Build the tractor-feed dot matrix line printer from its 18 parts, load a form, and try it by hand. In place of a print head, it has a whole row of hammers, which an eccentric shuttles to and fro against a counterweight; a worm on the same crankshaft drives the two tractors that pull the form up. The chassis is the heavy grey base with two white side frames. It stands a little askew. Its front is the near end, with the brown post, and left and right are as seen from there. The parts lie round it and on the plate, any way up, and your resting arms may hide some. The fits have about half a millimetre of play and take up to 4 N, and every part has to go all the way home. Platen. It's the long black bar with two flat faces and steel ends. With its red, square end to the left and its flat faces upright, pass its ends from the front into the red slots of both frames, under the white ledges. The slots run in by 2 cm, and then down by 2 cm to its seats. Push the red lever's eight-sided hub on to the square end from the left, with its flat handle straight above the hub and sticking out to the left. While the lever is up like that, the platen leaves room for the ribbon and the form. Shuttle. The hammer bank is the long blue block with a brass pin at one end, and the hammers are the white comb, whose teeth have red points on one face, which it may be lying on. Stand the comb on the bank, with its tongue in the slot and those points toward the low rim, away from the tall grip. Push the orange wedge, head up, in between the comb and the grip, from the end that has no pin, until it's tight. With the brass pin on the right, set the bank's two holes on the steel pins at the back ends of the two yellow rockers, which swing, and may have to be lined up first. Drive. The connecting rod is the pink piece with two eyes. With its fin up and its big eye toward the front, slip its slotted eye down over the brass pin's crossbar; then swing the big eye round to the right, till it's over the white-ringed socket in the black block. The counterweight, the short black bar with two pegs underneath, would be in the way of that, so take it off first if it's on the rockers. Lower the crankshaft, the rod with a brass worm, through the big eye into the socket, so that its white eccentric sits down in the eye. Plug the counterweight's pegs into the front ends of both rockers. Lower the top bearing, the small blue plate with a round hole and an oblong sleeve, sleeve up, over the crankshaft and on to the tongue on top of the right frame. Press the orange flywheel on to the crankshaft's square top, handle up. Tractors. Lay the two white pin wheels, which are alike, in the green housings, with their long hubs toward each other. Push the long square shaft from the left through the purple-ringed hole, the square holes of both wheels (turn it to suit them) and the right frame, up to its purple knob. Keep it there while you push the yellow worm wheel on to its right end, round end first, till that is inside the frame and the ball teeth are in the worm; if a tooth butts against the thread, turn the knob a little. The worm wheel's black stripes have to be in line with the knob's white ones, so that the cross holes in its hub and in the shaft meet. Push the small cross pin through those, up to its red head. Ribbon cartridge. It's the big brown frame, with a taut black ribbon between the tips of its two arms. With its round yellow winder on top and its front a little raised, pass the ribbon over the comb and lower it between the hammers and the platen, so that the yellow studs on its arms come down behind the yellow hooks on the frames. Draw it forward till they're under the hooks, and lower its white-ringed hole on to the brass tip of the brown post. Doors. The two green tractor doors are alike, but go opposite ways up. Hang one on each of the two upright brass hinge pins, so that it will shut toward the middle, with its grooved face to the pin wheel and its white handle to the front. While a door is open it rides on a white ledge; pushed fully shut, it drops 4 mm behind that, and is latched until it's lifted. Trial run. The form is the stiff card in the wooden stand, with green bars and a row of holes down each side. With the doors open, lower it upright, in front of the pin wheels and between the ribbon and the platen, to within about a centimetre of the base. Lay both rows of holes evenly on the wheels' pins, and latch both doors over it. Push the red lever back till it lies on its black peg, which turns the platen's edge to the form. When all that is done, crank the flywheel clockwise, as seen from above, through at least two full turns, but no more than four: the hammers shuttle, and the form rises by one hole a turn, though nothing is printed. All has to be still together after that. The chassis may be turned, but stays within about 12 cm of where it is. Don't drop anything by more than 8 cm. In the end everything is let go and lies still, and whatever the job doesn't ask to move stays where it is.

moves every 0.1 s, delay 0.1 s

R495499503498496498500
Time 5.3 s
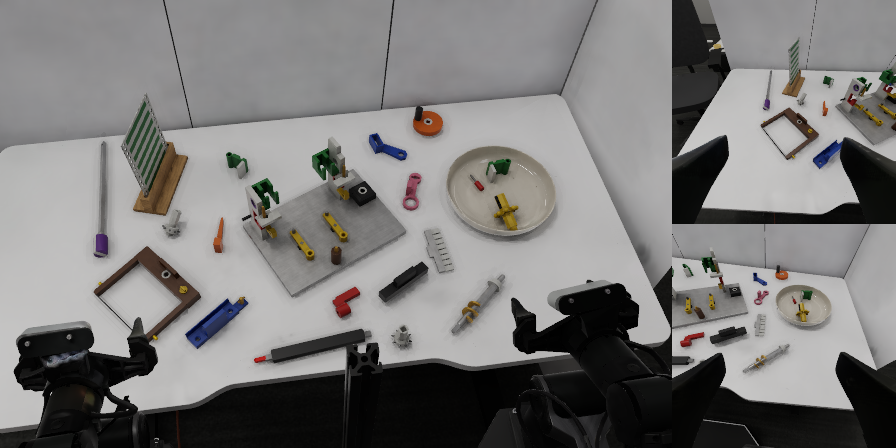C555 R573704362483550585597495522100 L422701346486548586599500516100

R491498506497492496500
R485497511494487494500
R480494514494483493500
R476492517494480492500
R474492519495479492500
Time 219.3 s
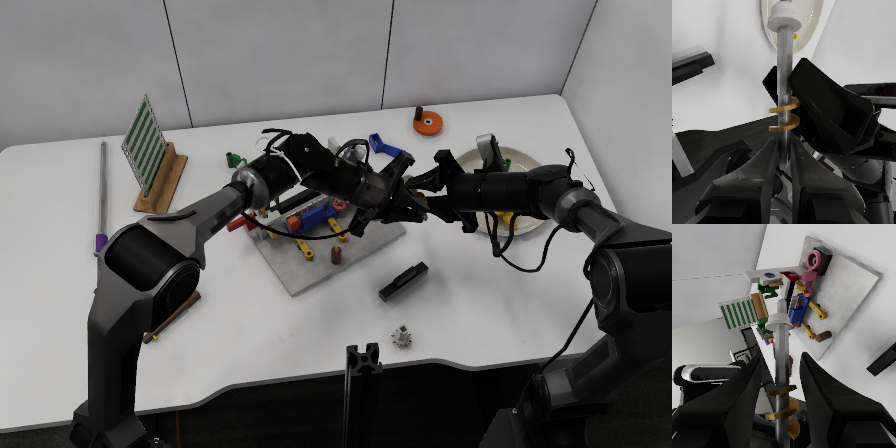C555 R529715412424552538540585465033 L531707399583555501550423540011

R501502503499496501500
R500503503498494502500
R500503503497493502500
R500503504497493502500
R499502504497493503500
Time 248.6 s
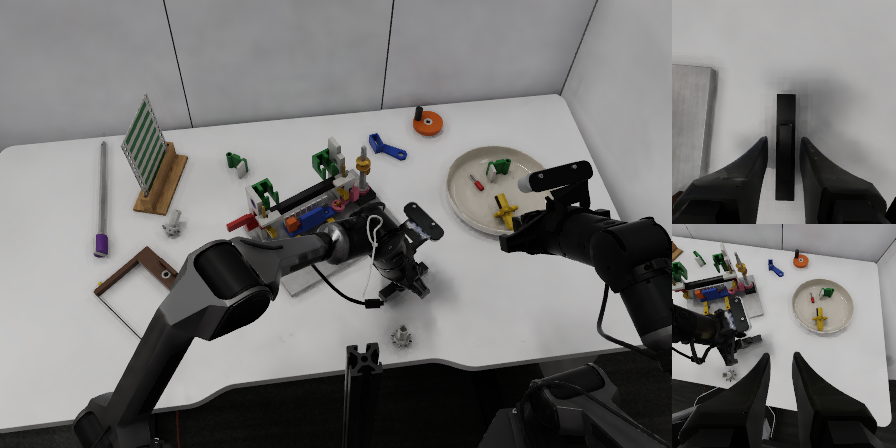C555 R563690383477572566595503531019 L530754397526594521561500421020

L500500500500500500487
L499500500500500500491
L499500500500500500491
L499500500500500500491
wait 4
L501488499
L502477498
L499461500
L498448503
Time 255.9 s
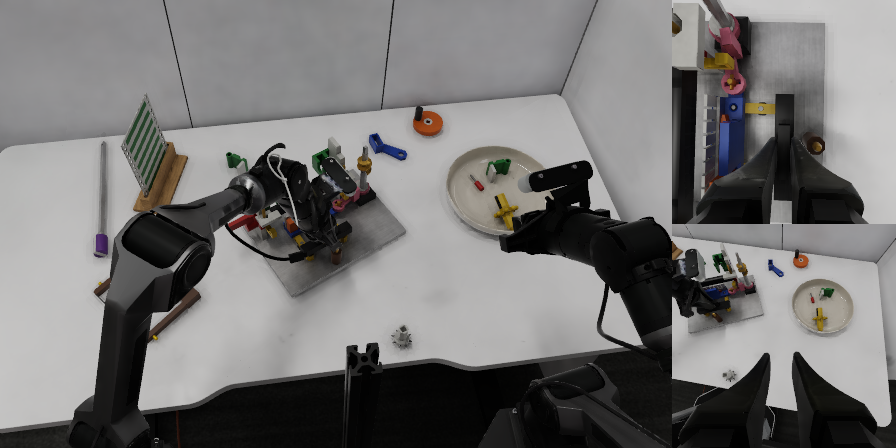C555 R563690383477572566595503531019 L496748415528595517555499417010

hold
L500503500
L500505500
L500507500
L500508500
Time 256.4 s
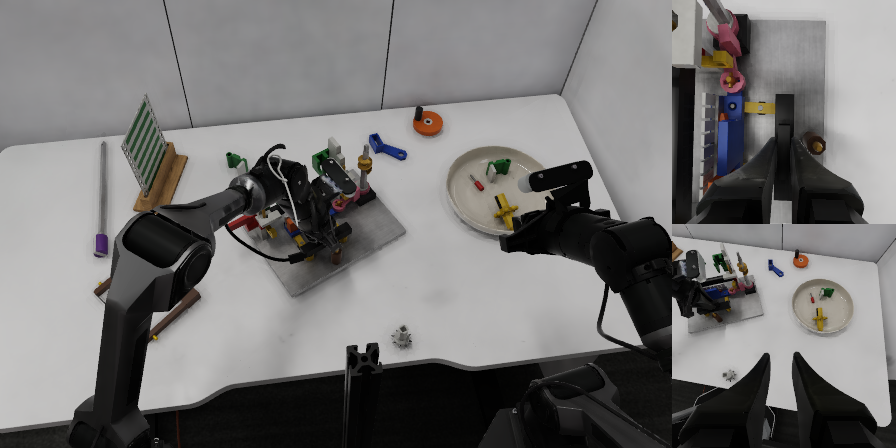C555 R563690383477572566595503531019 L496749415527595517555499417010

L500505501
L500503501
L500503500
L500503500
L500503500
L499503500
L499502500
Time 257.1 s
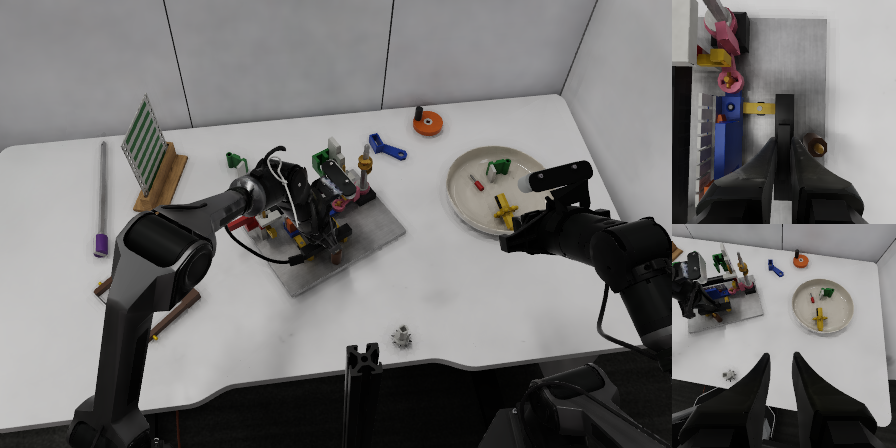C555 R563690383477572566595503531019 L496750415528594517555499417010

L499502500
L499502500
L499502500
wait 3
R496496512
R491492523 L499500500
R487490534 L499500500500500500514
R485489540500500500500 L500500500500500500509
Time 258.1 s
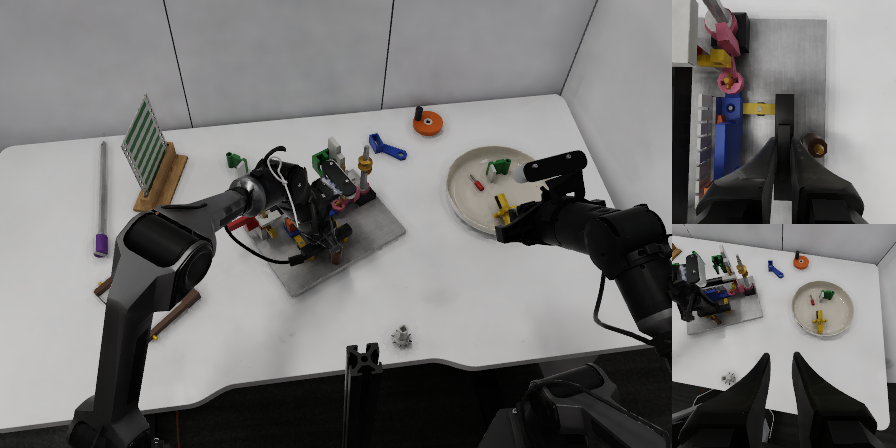C555 R562689387477573565595502531019 L496750415528594517555499417011

R486490539 L500500500500500500506
R485493540500500501516 L498489499
R484496540501500501516 L496478498
R484497541501500501508 L494472497
R483500541 L489467497502498499500
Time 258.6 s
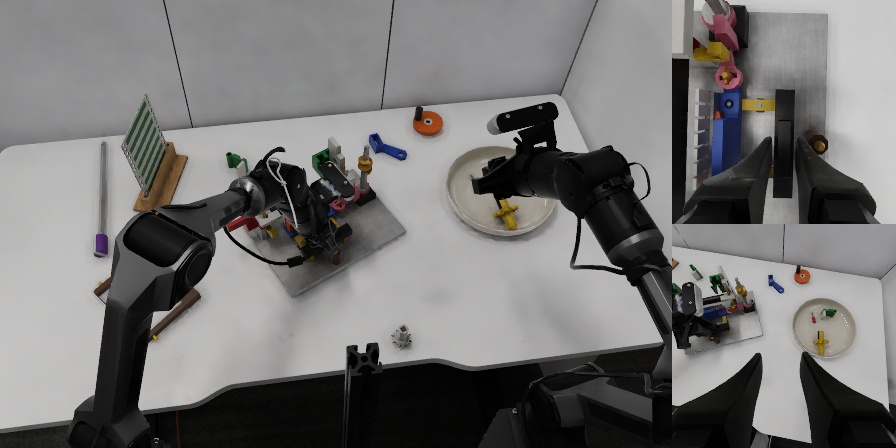C555 R556687402478574564595501531033 L495751414527595516556498417019

R483502541 L484465498502497499500
R483502540501500501500 L481465498502495499500
R483505539 L478463497502493498500
R483507539 L475461496503492498500
R483509538500500500500 L473461496503491498500
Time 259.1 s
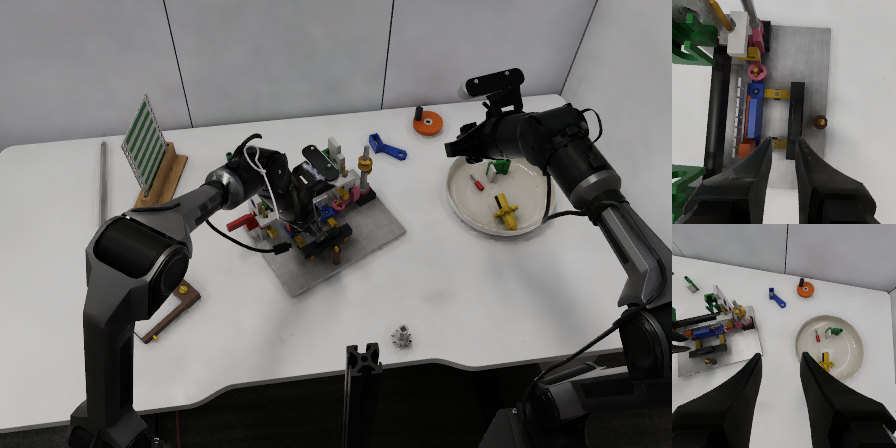C555 R549690419478575563595501532034 L489739414528594520559500419019

R483511538 L472461494504491498500
R483513537 L471462493504490498500
R483514536 L471463492504490498500
R483516535 L471463490504490497500
R483517535501499501500 L470464488504490497500
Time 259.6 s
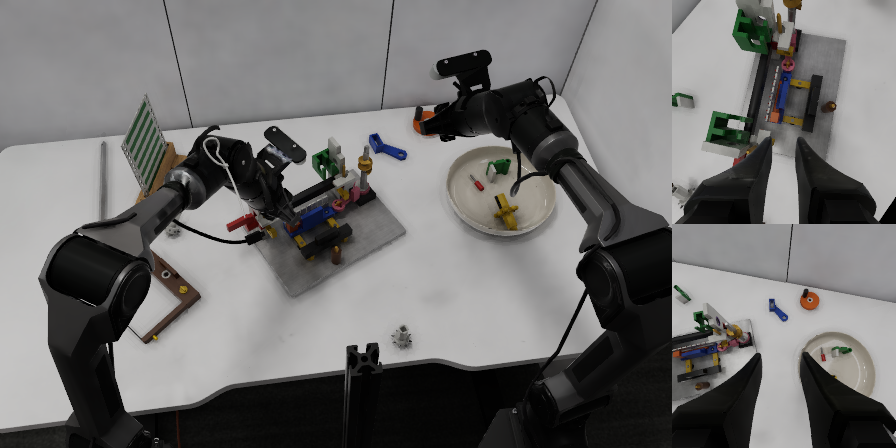C555 R542697436478576561594501533034 L476724413527592530570503429019

R484518534 L471466487503490497500
R484520533 L470467485504490498500
R484522532 L470468483504490498500
R483522530 L470469482504490498500
R483523529 L470471480504489497500
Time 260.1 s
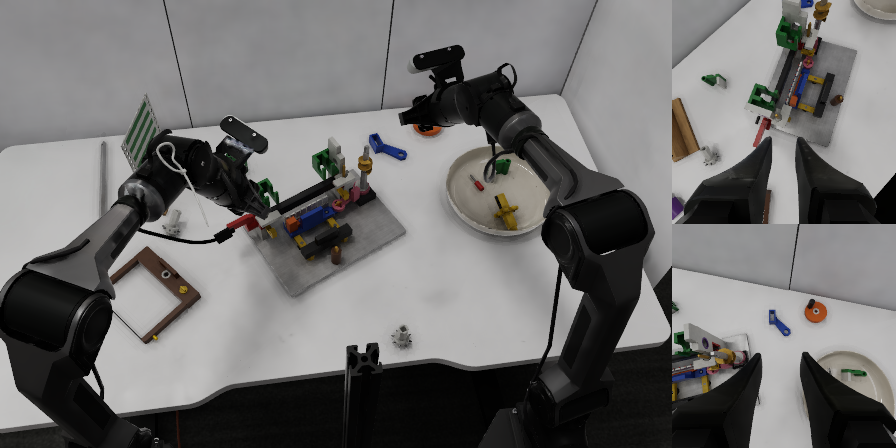C555 R535708450478576561594500534034 L465712408525589539579504439019

R484524528500500501500 L470472479504489497500
R485524527 L471473478504489497500
R485527526 L471475477505489498500
R485528525501499501500 L471476475505489498500
R485528524 L472478474505489498500
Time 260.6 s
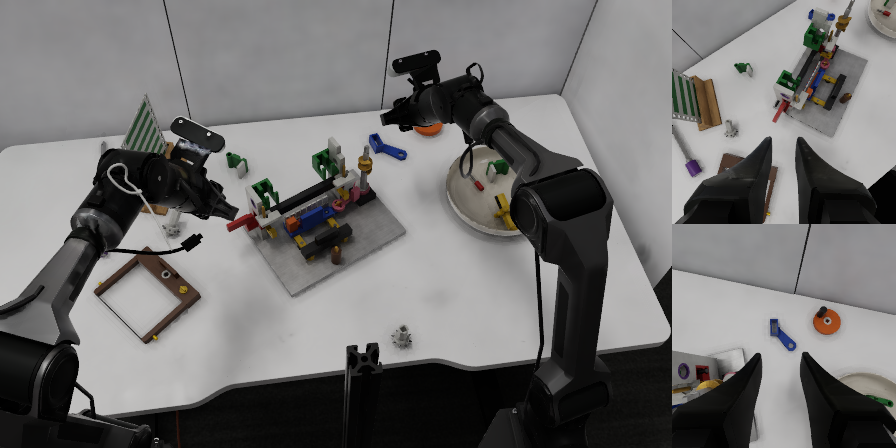C555 R529721461478577559594500534034 L453702400522585548588504452019

R486529522 L472480473505488497500
R486530520 L473481472505488497500
R486530519 L473483471505488497500
R487531519501500501500 L473484468505487497500
R487532518 L473486466506486497500
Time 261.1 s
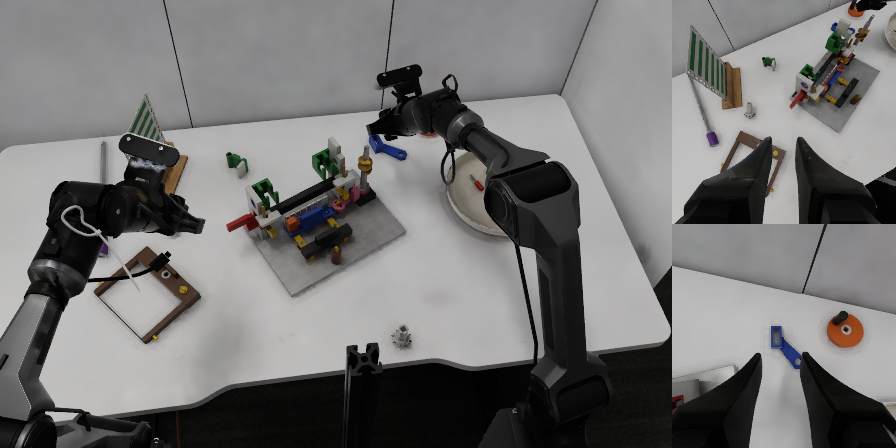C555 R524737470477578559593500535034 L441695389516581557595504468019

R489528515 L476488468505488497500
R490522511501500501500 L478491470505488497500
R492515509 L482493473505490498500
R494509508 L486495475504491498500
R494506506 L488495479504492498500
